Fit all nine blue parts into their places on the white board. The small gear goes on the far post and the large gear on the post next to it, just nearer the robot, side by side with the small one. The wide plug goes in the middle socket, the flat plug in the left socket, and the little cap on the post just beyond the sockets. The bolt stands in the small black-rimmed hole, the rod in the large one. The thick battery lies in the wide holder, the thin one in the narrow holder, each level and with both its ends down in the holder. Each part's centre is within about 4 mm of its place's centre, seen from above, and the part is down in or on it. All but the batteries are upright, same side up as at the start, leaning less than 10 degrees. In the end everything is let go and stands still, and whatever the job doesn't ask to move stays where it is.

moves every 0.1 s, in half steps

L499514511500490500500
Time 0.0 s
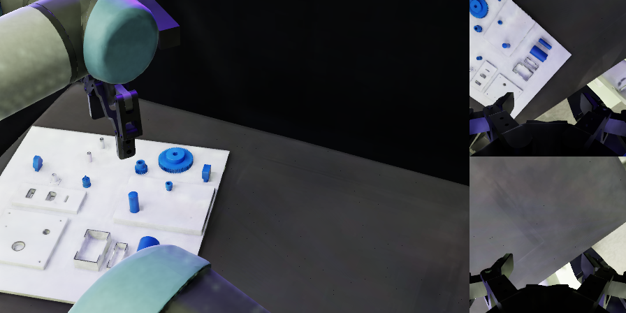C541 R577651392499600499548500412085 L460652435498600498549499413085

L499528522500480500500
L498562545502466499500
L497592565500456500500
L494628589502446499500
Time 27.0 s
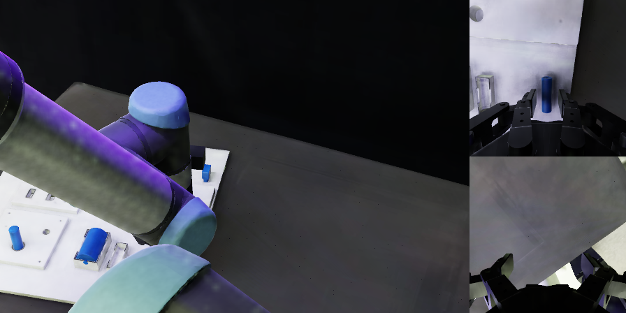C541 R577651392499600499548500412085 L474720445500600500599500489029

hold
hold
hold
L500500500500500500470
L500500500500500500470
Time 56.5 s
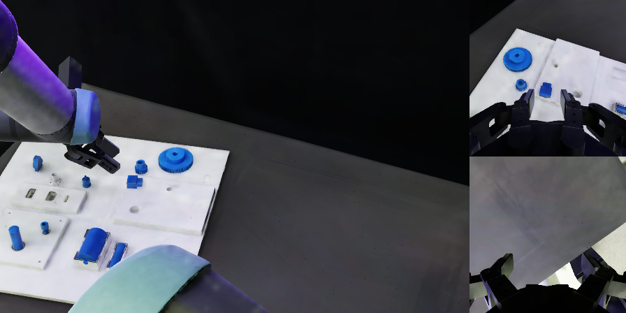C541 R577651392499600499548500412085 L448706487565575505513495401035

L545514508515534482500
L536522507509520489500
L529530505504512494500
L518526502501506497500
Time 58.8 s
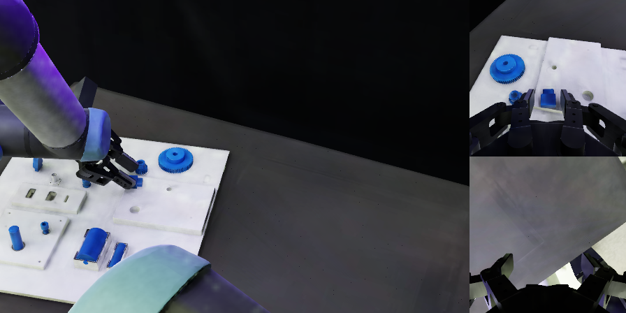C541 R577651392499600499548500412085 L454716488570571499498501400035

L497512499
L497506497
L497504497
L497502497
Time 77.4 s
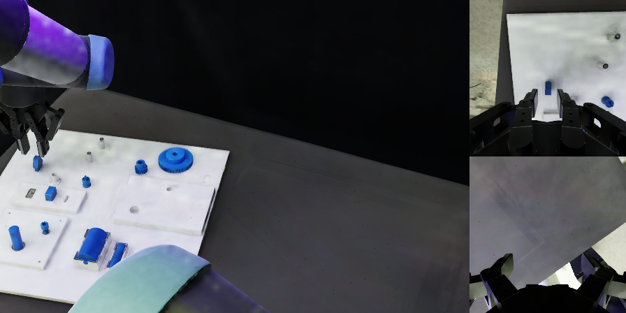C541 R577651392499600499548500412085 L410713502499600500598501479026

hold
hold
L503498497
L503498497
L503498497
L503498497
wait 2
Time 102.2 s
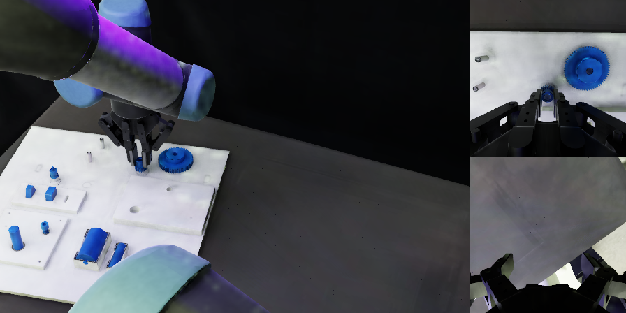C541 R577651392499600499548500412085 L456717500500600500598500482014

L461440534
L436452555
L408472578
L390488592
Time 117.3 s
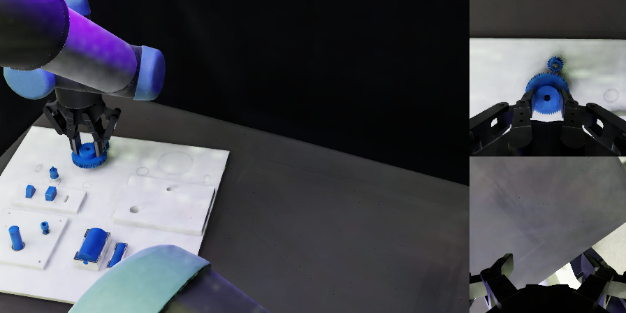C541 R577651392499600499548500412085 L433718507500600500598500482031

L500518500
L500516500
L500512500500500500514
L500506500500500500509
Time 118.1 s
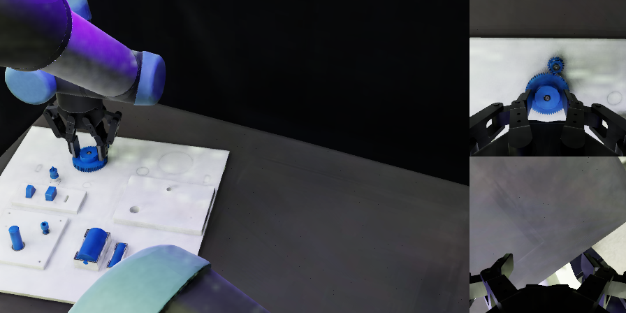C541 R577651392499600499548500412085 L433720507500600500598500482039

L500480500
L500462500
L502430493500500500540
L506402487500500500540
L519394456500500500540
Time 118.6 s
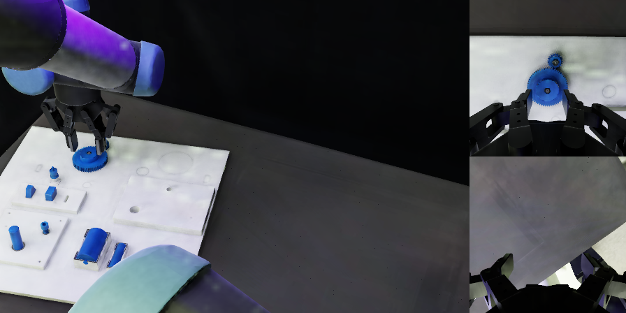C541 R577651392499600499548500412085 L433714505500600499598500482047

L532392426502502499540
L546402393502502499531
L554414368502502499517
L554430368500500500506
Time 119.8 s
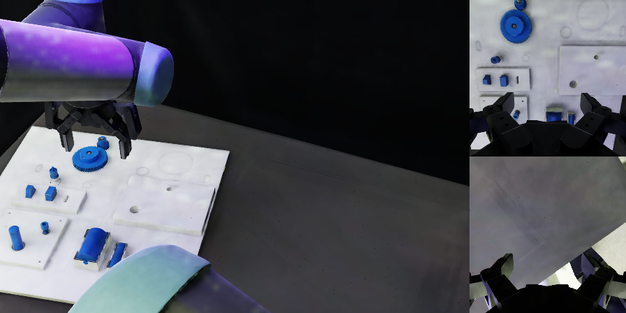C541 R577651392499600499548500412085 L444696479500600499598500481084

L501494497
L502496499
hold
hold
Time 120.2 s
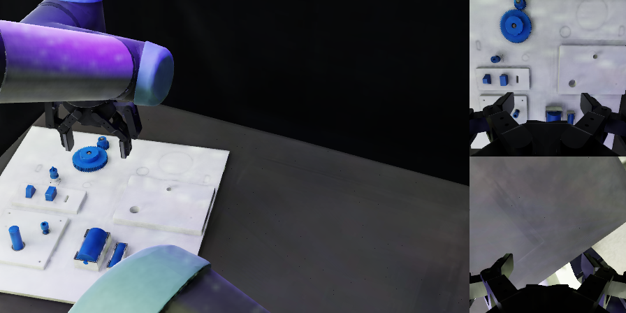C541 R577651392499600499548500412085 L444695478500600499598500481084

hold
hold
hold
hold
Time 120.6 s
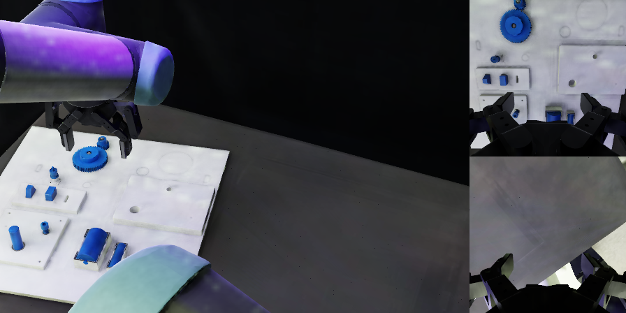C541 R577651392499600499548500412085 L444695478500600499598500481084

hold
hold
hold
hold
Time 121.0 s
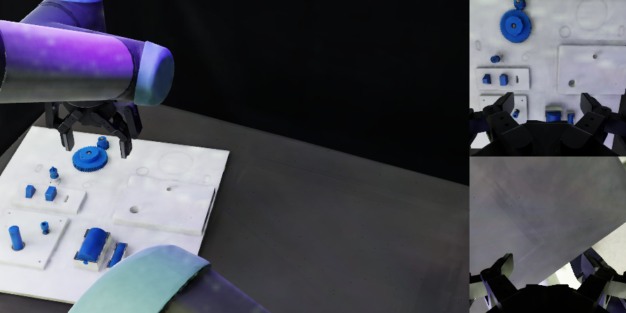C541 R577651392499600499548500412085 L444695478500600499598500481084

hold
hold
hold
hold
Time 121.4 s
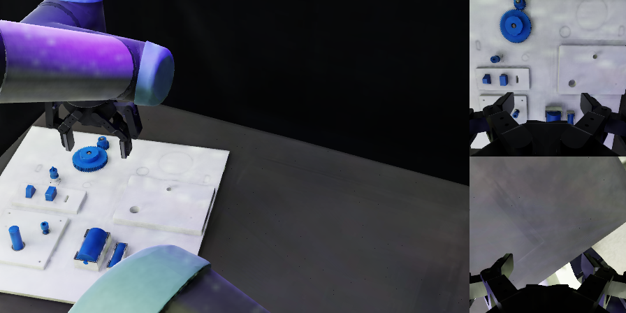C541 R577651392499600499548500412085 L444695478500600499598500481084

done
